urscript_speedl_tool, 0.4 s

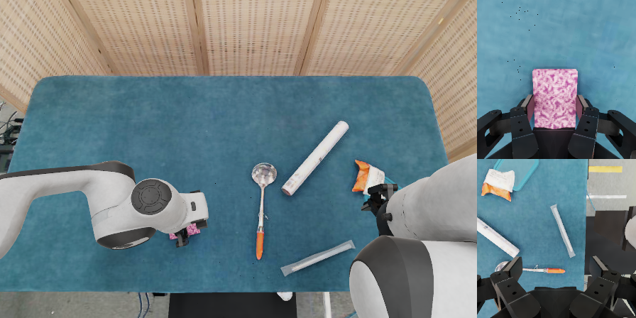R 245 551 72, 1 100 1, -2 1 -100, 85. L -158 851 133, 1 100 0, 23 0 -97, 53. Camera 873, 0 93 37, 100 0 0

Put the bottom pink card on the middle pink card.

speedl(in_tool([0.000, 0.000, 0.000, 0.00, 0.00, 0.00]), a=5) # right
rq_move(0) # right
speedl(in_tool([0.001, -0.001, 0.009, 0.01, -0.01, 0.01]), a=5) # left
rq_move(43) # left
